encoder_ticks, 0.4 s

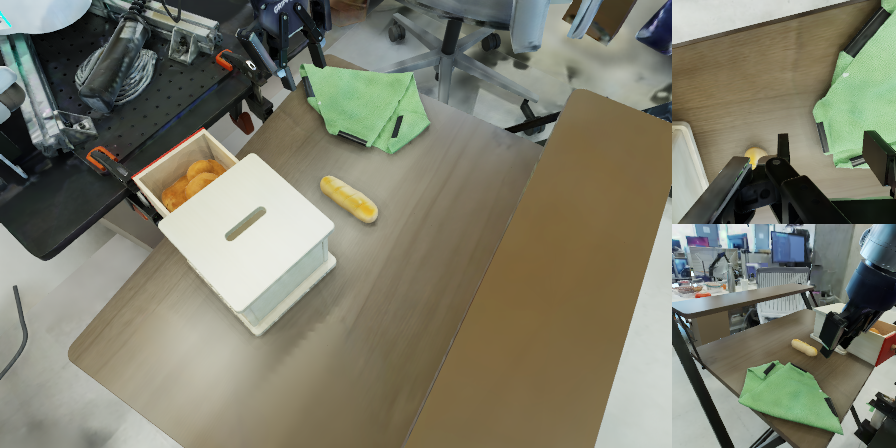R joints 26 24 6 -128 131 198 -101, 455 155 106, 33 -1 -94, 2 100 0, 57. Camera 803 -166 558, -30 34 -89, 75 67 0
2347,2319,2118,587,3536,4296,894,57

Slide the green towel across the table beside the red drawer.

2192,2500,2319,815,3567,4452,798,56
